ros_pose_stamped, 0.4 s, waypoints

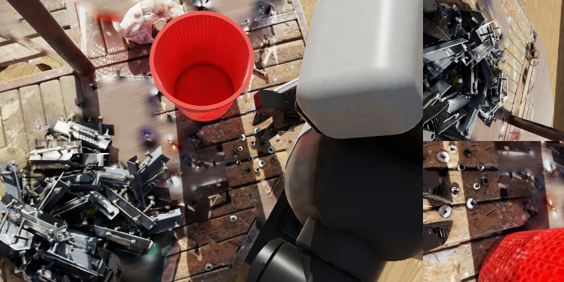R 171 -77 17, 33 36 -88, 59 -80 -10, 28. L 368 448 199, 76 -29 -58, -35 -94 2, 92. Camera 160 203 1162, 9 -16 -98, -86 -51 0
right_pose: {position: {x: 0.1710, y: -0.0766, z: 0.0174}, orientation: {x: -0.924, y: -0.291, z: -0.216, w: 0.125}}
right_gripper: {position: 0.0276}
left_pose: {position: {x: 0.3684, y: 0.4483, z: 0.1986}, orientation: {x: 0.877, y: -0.153, z: 0.448, w: 0.087}}
left_gripper: {position: 0.0924}

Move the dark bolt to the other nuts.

right_pose: {position: {x: 0.1721, y: -0.0777, z: 0.0240}, orientation: {x: -0.924, y: -0.291, z: -0.215, w: 0.124}}
right_gripper: {position: 0.0315}
